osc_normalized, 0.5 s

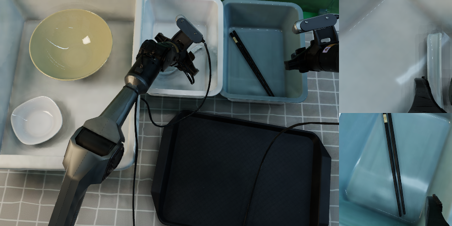R 519 -237 182, 49 20 -85, 37 -93 0, 30. L 588 37 41, 52 -31 -80, -66 -74 -14, 26. Camera 14 36 1015, 37 3 -93, 8 -100 0

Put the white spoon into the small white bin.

[0.000, 0.000, 0.000, 0.000, 0.000, 0.000, 0.40, -0.218, 0.022, 0.471, -0.007, 0.001, 0.003, 0.44]
